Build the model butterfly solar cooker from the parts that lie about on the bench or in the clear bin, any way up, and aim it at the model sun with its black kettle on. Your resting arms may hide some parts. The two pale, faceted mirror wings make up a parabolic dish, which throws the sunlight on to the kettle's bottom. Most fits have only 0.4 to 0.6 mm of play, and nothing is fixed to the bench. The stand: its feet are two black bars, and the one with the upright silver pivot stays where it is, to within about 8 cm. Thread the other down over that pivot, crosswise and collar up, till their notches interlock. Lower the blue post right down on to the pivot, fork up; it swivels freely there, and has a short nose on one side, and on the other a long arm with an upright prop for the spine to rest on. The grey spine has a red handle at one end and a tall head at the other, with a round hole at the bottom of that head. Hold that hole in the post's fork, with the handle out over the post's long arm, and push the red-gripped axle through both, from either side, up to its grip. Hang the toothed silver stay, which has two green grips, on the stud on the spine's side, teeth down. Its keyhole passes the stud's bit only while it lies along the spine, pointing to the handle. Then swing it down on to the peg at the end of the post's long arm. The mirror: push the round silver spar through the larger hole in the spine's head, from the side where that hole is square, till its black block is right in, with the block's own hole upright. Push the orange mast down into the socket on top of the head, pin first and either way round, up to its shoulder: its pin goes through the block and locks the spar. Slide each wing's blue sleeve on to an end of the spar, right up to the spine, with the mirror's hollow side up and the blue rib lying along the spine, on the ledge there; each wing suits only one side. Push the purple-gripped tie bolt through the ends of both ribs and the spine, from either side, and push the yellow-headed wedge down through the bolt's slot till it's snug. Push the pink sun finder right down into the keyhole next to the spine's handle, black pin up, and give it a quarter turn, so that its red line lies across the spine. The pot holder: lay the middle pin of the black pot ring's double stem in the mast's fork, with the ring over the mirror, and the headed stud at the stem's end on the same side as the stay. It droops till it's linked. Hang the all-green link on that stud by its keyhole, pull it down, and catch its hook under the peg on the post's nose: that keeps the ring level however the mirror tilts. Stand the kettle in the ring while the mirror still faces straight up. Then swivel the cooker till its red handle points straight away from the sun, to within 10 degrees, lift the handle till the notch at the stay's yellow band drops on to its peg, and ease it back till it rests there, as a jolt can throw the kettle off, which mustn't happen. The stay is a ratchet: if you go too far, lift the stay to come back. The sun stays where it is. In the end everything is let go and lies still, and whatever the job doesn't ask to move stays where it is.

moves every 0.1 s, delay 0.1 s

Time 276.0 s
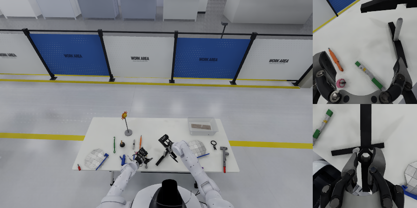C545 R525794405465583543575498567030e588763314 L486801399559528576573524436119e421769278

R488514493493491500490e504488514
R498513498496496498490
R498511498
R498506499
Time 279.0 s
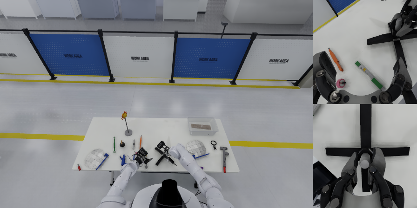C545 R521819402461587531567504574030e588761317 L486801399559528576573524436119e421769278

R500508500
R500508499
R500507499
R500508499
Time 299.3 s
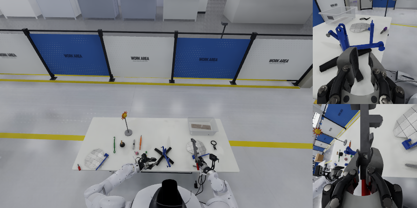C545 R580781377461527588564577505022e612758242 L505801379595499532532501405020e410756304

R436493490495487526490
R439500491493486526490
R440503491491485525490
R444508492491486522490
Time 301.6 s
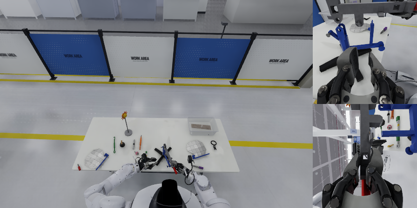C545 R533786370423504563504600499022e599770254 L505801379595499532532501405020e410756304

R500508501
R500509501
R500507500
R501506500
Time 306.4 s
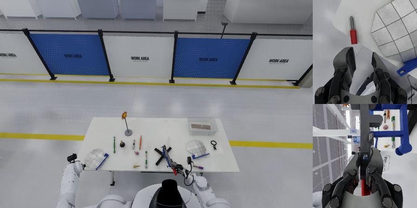C545 R533793371423504563504600499022e598771255 L341818371474587542585499553033e387736277

L485505499
L494501500
hold
hold
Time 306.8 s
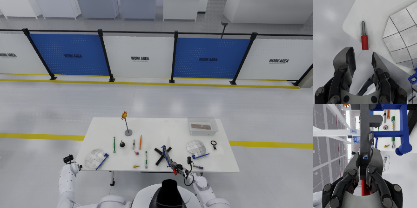C545 R533793371423504563504600499022e598771255 L335820370474587542584499554033e388737281

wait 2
L499510502496497498500
L499520505492494495500
L500521509494494495500
L500517511496495496500
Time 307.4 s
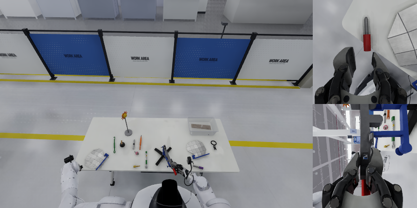C545 R533793371423504563504600499022e598771255 L334826370475591534582501558033e390740287

L500513506497497497500
L501510506499498498500
L499506503
L500504502
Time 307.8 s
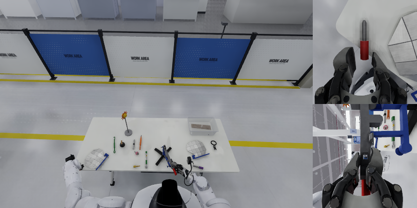C545 R533793371423504563504600499022e598771255 L334831372477593529579501561033e394742297

L499501501500500500467
L500500500500500500467
L500500500500500500479
L500500500500500500485
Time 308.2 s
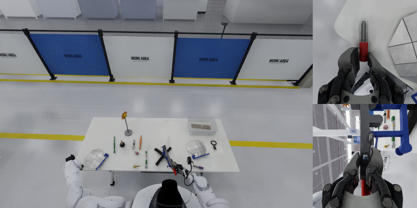C545 R533793371423504563504600499022e598771255 L334832373477593529579500561016e395742298

L500500500500500500485
L500500500500500500485
L500490500
L500479500
L498476500
L497479500
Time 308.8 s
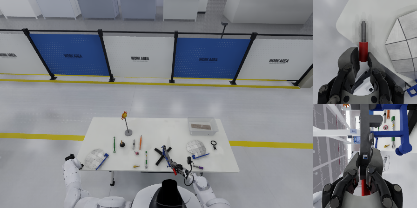C545 R533793371423504563504600499022e598771255 L335827373477593529579500561016e393741296

L499486500
L499489500
L499495500
L499497500
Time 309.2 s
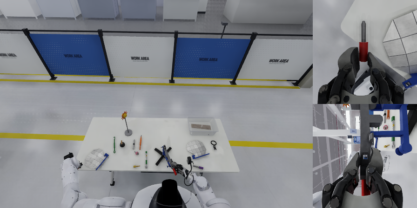C545 R533793371423504563504600499022e598771255 L335822373477593529579500561016e391739293

hold
hold
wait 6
L526497504498510499490
L553493508496520497490
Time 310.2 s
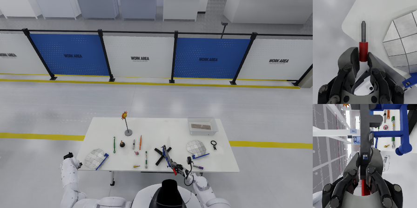C545 R533793371423504563504600499022e598771255 L336821373478593529581501559016e390739292

L566492510495525497490
L565492509495524498490
L566492510497523498490
L567493510498522498490
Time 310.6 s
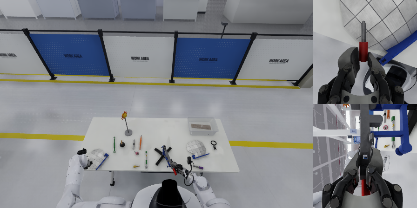C545 R533793371423504563504600499022e598771255 L361818377491595529595500531016e388737287

L566493509498522498490
L566493510498521499490
L566491511500520499490
L569491513501520497490
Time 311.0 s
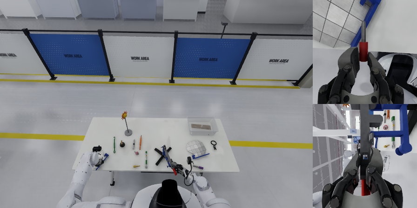C545 R533793371423504563504600499022e598771255 L387815380501596527600498502016e388737287

L568492512500520497490
L569491513501520498490
L569490513502520498490
L570490513502520497490
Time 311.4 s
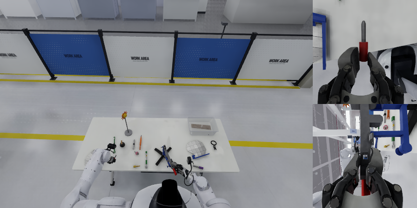C545 R533793371423504563504600499022e598771255 L413812383511596525597496474016e392741292

L569490513503519497490
L570490513503519497490
L570490512503520497490e516507526
L570490513504520496490e517505528
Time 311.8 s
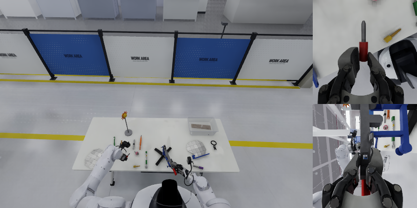C545 R533793371423504563504600499022e598771255 L440808387521595523586494449016e398747300

L568489513505520496490
L568489513506521497490
L569490512506521497490
L569490511506521496490
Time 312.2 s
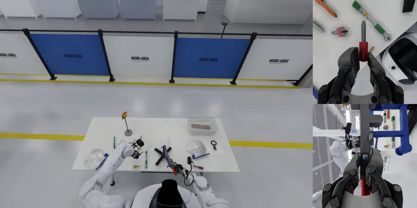C545 R533793371423504563504600499022e598771255 L467804391532592522568494426016e407749310

L568490511507521495490e525498530
L565491512507521496490e526495530
L552493511506517497490
L544494510505513497490
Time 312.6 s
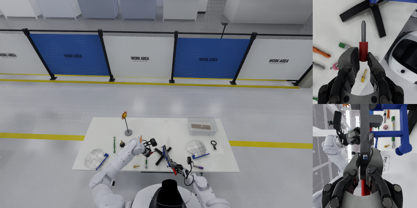C545 R533793371423504563504600499022e598771255 L492801395543588519543498410016e417750320

L527497506503507499490
L516498504
L507499502
L503500501
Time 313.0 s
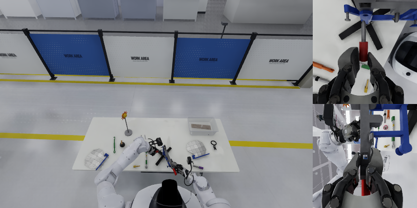C545 R533793371423504563504600499022e598771255 L502800397546587518535501406016e423750325

hold
hold
L502502499500501501490
L503503498499501502490
L503502499
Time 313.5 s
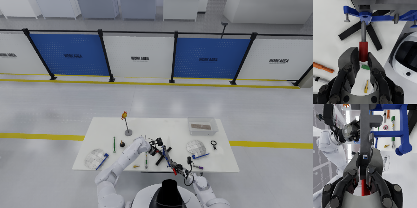C545 R533793371423504563504600499022e598771255 L502800396546587518535501406016e424750325

L502500500
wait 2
L503500500
L506499501
L508499502
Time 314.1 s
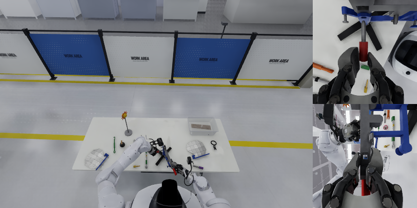C545 R533793371423504563504600499022e598771255 L503801396545588517535501406016e425750326

L508499502
L505500502
L505500502
L507500502
